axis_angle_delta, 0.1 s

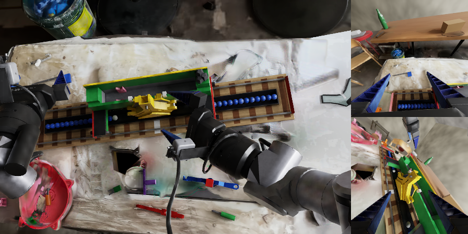R 360 -49 97, 49 84 -22, 72 -25 65, 103. L 436 252 177, 86 16 -49, 12 -99 -11, 103. Camera 142 -205 855, 26 17 -95, 3 -99 -17

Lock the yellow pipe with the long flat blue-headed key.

right position: 0.0 0.0 0.0; gripper: 10.3
left position: -0.8 0.4 -0.3; rotation: -0.66 0.07 0.74 6.6
